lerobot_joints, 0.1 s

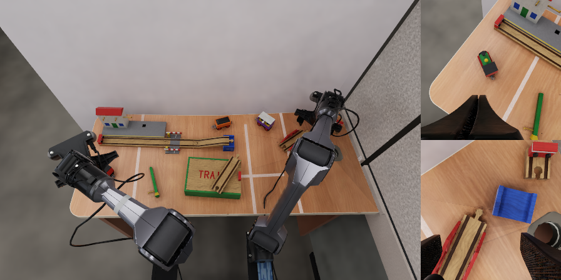R joints -31 120 -99 0 58 0, 410 -398 88, 21 -14 -97, -50 -87 2, 82. L joints 56 67 -59 -11 63 25, 187 356 219, 39 26 -88, 54 -84 0, 1. Camera -130 13 921, 50 -1 -86, -2 -100 0
{"right_j1.pos": -30.9, "right_j2.pos": 120.0, "right_j3.pos": -98.6, "right_j4.pos": -0.3, "right_j5.pos": 58.4, "right_j6.pos": 0.4, "right_grip.pos": 82, "left_j1.pos": 56.4, "left_j2.pos": 66.8, "left_j3.pos": -59.5, "left_j4.pos": -10.7, "left_j5.pos": 62.6, "left_j6.pos": 25.3, "left_grip.pos": 1}

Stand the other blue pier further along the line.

{"right_j1.pos": -35.4, "right_j2.pos": 126.9, "right_j3.pos": -108.7, "right_j4.pos": -1.1, "right_j5.pos": 62.0, "right_j6.pos": 10.0, "right_grip.pos": 82, "left_j1.pos": 56.4, "left_j2.pos": 66.8, "left_j3.pos": -59.5, "left_j4.pos": -10.7, "left_j5.pos": 62.6, "left_j6.pos": 25.3, "left_grip.pos": 1}
